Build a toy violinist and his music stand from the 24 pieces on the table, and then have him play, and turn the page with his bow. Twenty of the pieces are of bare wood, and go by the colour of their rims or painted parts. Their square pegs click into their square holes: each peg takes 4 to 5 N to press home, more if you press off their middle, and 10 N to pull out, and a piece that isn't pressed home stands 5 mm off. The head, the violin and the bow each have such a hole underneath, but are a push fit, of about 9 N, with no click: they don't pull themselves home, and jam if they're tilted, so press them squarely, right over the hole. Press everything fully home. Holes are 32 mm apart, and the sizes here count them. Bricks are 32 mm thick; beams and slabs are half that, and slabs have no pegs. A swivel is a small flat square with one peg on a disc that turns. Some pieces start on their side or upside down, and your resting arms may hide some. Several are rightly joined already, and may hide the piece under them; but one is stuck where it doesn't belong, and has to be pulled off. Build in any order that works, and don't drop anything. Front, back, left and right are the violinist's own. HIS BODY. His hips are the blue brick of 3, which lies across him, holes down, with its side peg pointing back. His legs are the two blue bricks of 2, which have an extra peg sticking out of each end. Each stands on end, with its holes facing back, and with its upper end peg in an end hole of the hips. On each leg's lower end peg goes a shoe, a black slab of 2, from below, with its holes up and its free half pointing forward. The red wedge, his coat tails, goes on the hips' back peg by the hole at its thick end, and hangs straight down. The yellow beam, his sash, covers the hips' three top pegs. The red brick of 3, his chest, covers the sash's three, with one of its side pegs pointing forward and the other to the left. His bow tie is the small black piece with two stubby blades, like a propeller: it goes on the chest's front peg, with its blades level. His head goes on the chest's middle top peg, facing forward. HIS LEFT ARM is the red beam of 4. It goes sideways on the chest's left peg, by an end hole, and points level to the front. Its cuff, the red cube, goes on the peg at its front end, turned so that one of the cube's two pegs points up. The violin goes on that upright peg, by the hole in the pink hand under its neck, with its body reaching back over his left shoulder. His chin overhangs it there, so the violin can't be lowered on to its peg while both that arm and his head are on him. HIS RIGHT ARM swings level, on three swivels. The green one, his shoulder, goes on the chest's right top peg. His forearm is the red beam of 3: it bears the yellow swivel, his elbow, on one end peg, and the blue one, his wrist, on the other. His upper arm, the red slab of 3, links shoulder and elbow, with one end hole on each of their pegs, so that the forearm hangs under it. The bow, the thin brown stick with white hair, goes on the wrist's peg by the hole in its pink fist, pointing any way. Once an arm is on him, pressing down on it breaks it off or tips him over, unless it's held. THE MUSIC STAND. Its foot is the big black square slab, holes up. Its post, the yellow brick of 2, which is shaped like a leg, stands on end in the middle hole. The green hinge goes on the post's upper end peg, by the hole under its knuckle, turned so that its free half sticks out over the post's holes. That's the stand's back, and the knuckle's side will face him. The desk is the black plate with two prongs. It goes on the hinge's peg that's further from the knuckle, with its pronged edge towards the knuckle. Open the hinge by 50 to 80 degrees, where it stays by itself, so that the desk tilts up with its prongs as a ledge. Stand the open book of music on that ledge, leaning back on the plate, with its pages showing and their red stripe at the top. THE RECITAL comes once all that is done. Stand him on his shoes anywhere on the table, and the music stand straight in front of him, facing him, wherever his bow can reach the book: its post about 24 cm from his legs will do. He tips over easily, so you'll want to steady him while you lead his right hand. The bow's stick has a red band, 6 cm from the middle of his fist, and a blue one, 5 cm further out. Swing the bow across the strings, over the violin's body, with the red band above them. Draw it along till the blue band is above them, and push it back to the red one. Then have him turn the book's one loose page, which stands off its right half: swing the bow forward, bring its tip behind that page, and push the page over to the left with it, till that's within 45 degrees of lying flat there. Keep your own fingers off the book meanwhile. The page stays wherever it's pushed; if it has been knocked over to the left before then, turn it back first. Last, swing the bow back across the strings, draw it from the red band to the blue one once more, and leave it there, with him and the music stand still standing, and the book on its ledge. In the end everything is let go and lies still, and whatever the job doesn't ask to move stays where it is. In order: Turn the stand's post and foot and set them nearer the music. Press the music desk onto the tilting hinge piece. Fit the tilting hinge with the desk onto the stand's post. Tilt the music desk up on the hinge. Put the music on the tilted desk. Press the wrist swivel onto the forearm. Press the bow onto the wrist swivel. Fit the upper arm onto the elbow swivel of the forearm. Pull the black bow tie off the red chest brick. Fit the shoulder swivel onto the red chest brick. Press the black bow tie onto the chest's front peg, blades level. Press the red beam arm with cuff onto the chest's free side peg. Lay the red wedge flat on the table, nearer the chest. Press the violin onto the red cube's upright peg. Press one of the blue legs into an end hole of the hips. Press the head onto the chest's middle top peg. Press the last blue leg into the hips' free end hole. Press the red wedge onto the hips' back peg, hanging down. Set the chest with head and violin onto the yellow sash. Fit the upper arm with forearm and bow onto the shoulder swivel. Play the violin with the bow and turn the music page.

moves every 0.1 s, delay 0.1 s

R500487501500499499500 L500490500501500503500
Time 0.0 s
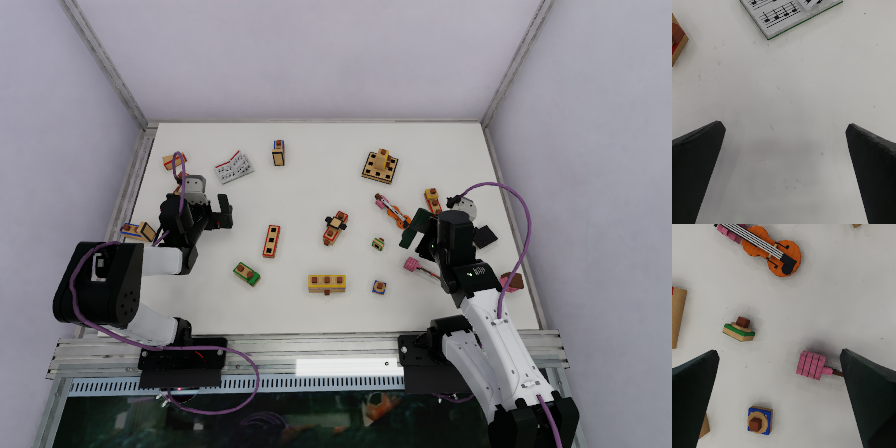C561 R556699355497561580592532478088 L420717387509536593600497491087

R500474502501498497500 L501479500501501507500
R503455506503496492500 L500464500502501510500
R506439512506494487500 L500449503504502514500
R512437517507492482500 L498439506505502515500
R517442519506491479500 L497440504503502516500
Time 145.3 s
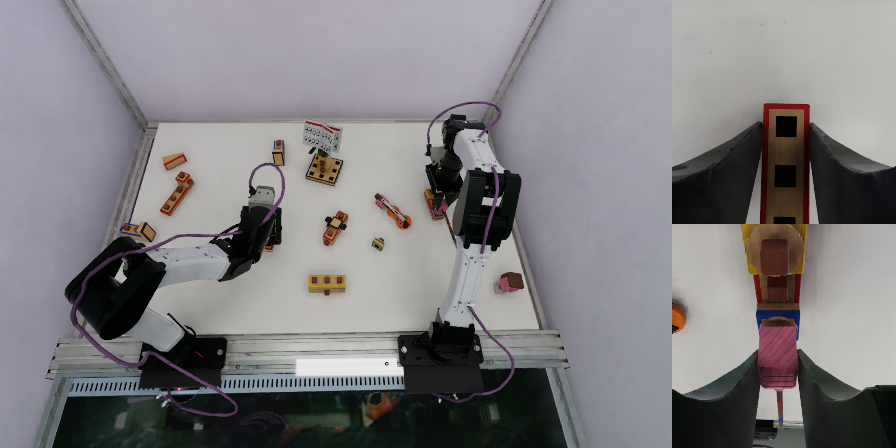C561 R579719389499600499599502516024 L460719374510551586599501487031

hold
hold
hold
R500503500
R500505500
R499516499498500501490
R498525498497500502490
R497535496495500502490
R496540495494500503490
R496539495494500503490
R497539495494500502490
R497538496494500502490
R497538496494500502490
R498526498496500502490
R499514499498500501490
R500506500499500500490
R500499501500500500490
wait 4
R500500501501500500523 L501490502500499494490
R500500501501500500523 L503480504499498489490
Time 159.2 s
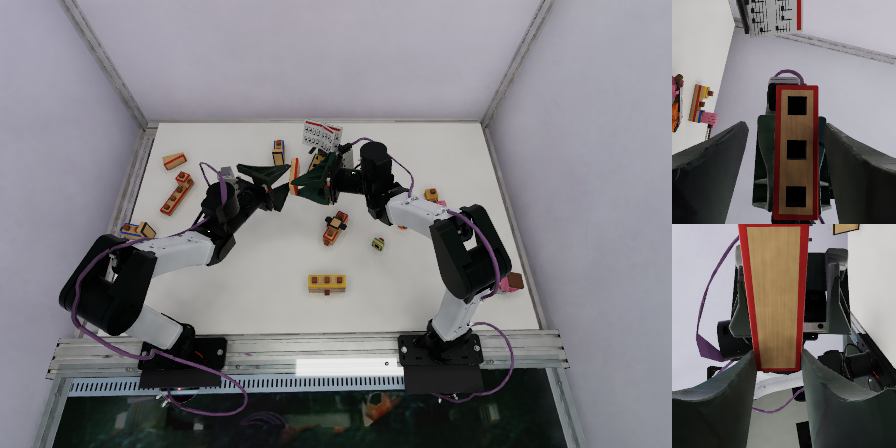C561 R479674376404513525509598482031 L474679387552510585492402517054

L491491484
L492493484
R508495500 L491496477502500505500
R517490499 L490498470504500511500
R523485499 L492500468507499517500
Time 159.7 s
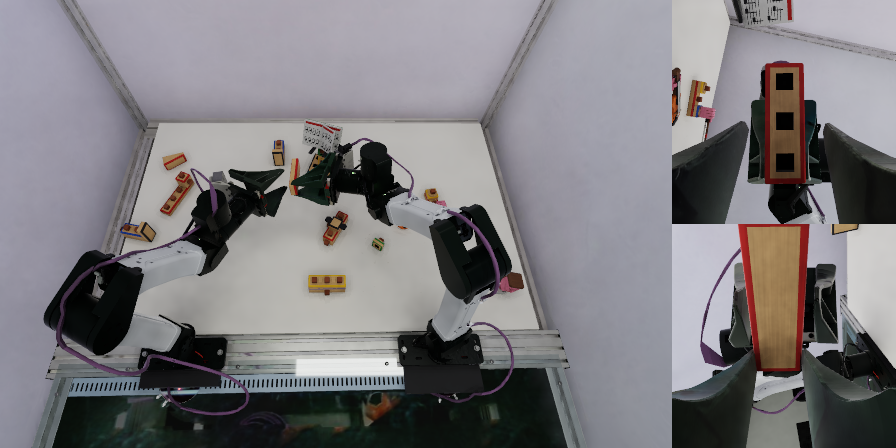C561 R480675376404513525509598481031 L471677381552508585492401514054

R525479499 L495501470510499522500
R523478498 L504508476510498526500
R521480497 L508516480509498528500
R522480499500497499490 L511520485509497530500
R524475501500497499490 L511521488510496530500
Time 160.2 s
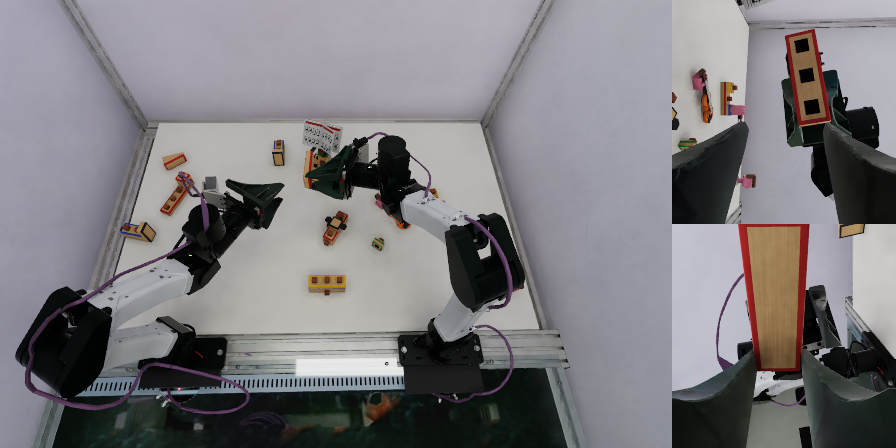C561 R488669377405512527507598481031 L471675371550507586515401499054

R528466503502497500490 L511519492510496530534
R532460504502497500490 L512516494511496528534
R525467501502496500490 L507513498508496522524
R526469501500498499490 L509511500508497521500
R527472501498499498490 L510508502509497520500
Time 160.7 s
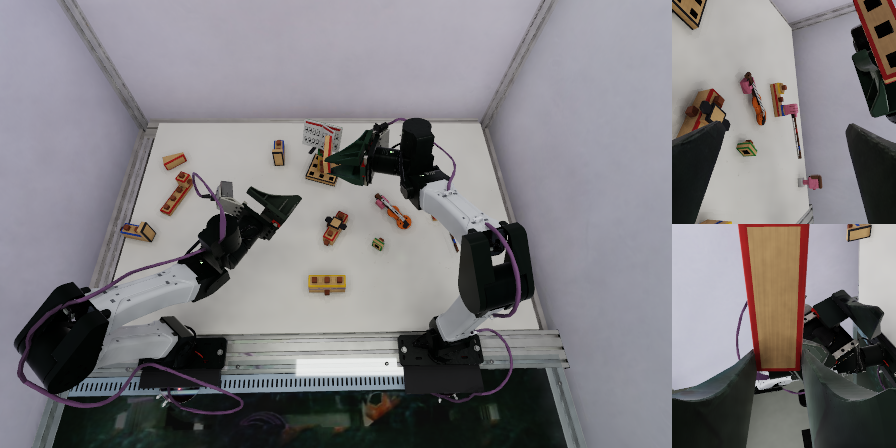C561 R499659381405512529507598482031 L477682366547512587544411489087

R529473502497500498490 L512505501509498518500
R534470505496504498490 L517502502510499520500
R536470504494505497490 L520497503513500520500
R526478501494503497490 L517490505512500515500
R527480501493504496490 L519493505512500516500
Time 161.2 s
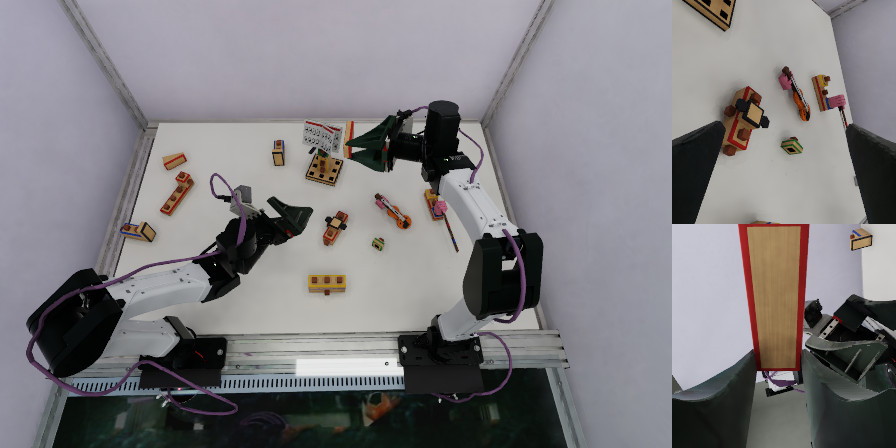C561 R511651385408515535508597477031 L482689365545517588565426482087

R527484501492505495490 L519495505513500518500
R532486503490507494490 L525498505514502521500
R536487506490510493490 L527501505514503523500
R535494507487511491490 L526503506514503524500
R534502509485512490490 L526503507514504524500
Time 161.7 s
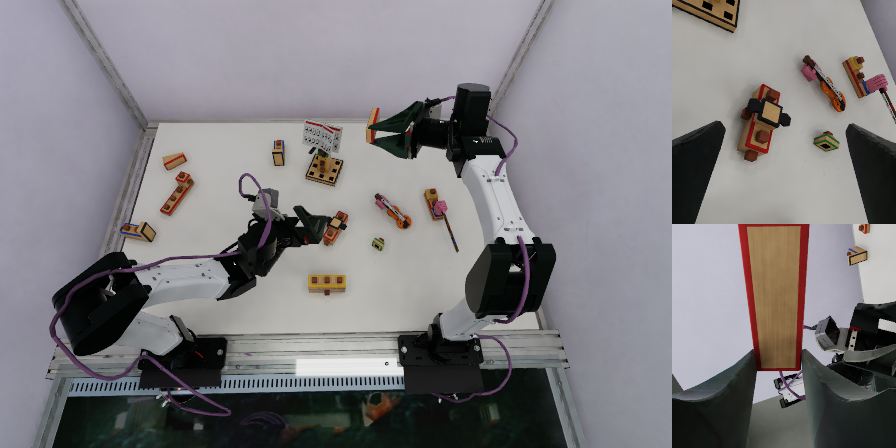C561 R523643388413523544510595470031 L489695365544519588581448471087

R535509511483512488490 L526505507514505524500
R537517512481513487490 L525508508513506524500
R538524512479514485490 L524512509512507524500
R538527510478515483490 L523515510511508524500
R536530508477515482490 L521518513509508521500
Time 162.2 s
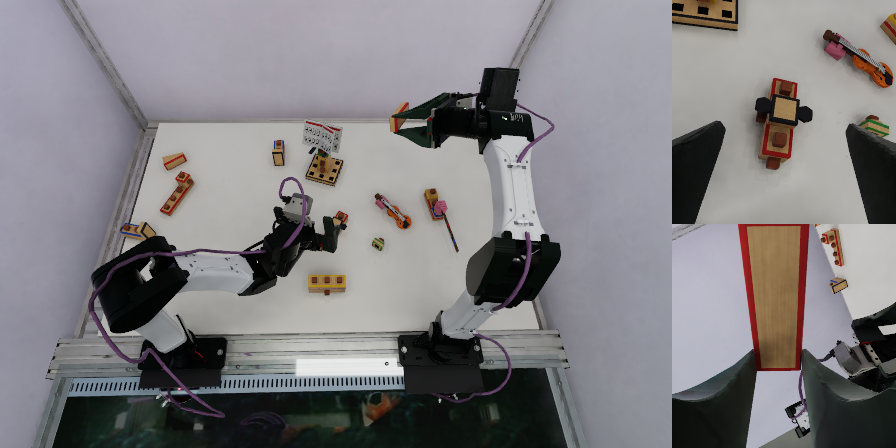C561 R537642394426541553516588455031 L496704367545524586589480459087

R536532506477514481490 L520519516508508518500
R535535505477514480490 L516509512506506511500
R535538503477514480490 L513498508505504505500
R533540502477513479490 L511487505504503500500
R532541500477513479490 L511482505503501497500
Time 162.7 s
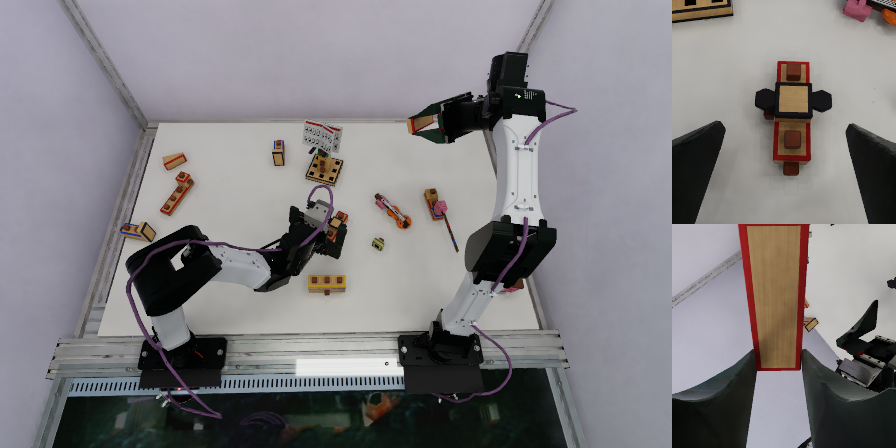C561 R548650399447566554524572435031 L499715370545530584588502452087

R531542500477512479490 L510484505503501497500
R530544499477512478490 L509485504502501496500
R530545498477512478490 L507488503502501497500
R529546498477512478490 L504492501
R527547496477513479490 L503495501
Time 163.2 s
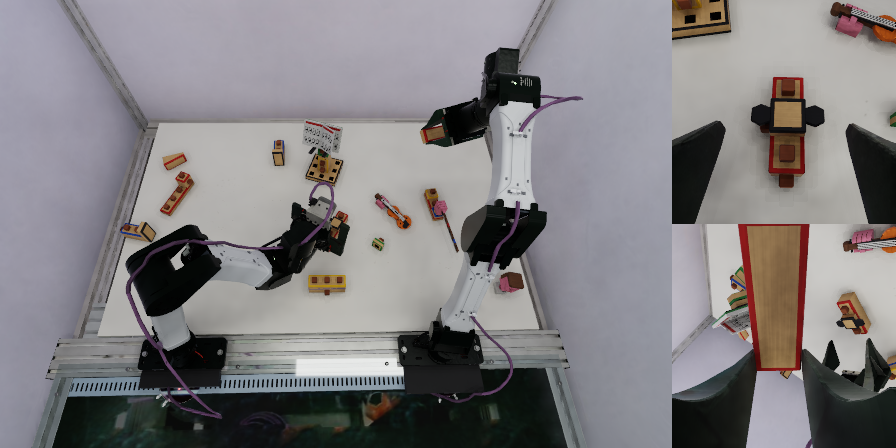C561 R560663402474586544528551418031 L501712371546527584587501451087

R527548496477513478490 L502496500
R527550495477513478490 L501497500
R526550496478513478490
R521538493483510483490
R520538492484510484490
